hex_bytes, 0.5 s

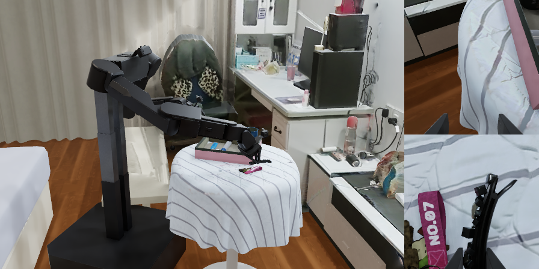R 240 715 1620, 45 87 23, 44 0 -90, 16. L 15 695 2129, 82 50 -28, -33 1 -95, 36. Camera 788, 0 34 94, 100 0 0

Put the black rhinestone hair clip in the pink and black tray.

8695617858C47FE689FFF800800800800800800A65
